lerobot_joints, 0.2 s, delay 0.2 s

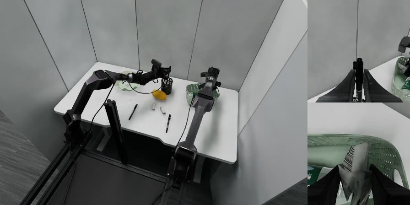R joints -6 149 -140 -2 67 -30, 581 -359 65, 31 -3 -95, 39 -91 15, 40. L joints -35 132 -98 1 -24 3, 547 -77 201, 81 -57 -13, -57 -82 2, 11. Camera -412 -293 945, 64 21 -74, 32 -95 0
{"right_j1.pos": -5.6, "right_j2.pos": 148.7, "right_j3.pos": -140.4, "right_j4.pos": -1.7, "right_j5.pos": 67.2, "right_j6.pos": -30.2, "right_grip.pos": 40, "left_j1.pos": -34.8, "left_j2.pos": 132.3, "left_j3.pos": -97.5, "left_j4.pos": 0.9, "left_j5.pos": -24.4, "left_j6.pos": 2.9, "left_grip.pos": 11}

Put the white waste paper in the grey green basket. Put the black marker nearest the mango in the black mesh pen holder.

{"right_j1.pos": -5.5, "right_j2.pos": 149.7, "right_j3.pos": -141.8, "right_j4.pos": -1.7, "right_j5.pos": 68.5, "right_j6.pos": -30.1, "right_grip.pos": 37, "left_j1.pos": -34.6, "left_j2.pos": 137.0, "left_j3.pos": -95.7, "left_j4.pos": 1.5, "left_j5.pos": -32.1, "left_j6.pos": 1.5, "left_grip.pos": 6}
